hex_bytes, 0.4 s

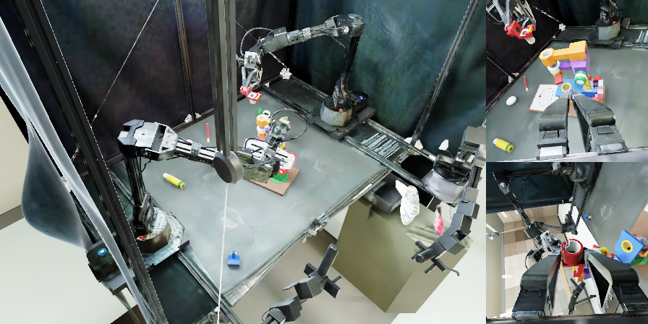R 7 704 1070, -33 30 -90, 14 95 26, 30. L 79 748 828, 14 35 93, 94 26 -24, 0. Camera 1017, 0 71 71, 100 0 0

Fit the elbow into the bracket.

6216A095B9EE761786FFF800800800800800800FFF
